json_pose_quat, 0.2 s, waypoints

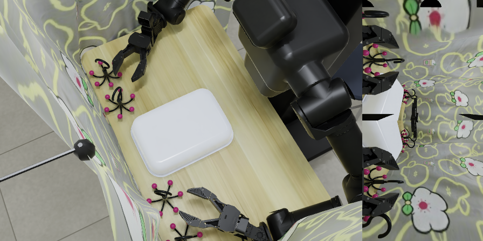R 421 -237 136, 75 67 1, 67 -75 0, 65. L 427 261 136, 66 -75 1, -75 -66 0, 65. Camera 514 413 1316, -16 -32 -93, -90 45 0
{"right": {"position": [0.421, -0.237, 0.136], "rotation": [0.255, -0.659, -0.250, -0.662], "gripper": 0.065}, "left": {"position": [0.427, 0.261, 0.136], "rotation": [0.291, 0.643, -0.288, 0.648], "gripper": 0.065}}

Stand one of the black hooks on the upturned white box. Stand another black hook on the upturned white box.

{"right": {"position": [0.422, -0.236, 0.135], "rotation": [0.255, -0.659, -0.251, -0.661]}, "left": {"position": [0.427, 0.261, 0.135], "rotation": [0.291, 0.643, -0.289, 0.647]}}
